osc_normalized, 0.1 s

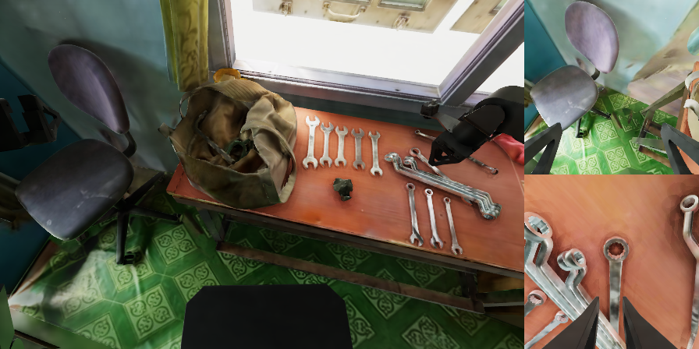R 528 -409 34, 1 1 -100, 54 -84 -1, 23. L 491 412 210, 75 16 -65, 21 -98 0, 99. Base. Camera 219 25 501, 50 -2 -87, -2 -100 1

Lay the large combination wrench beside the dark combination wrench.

[0.004, -0.007, -0.011, -0.002, 0.001, -0.006, 0.53, 0.000, 0.000, 0.000, 0.000, 0.000, 0.000, -0.99, 0.000, 0.000, 0.000]
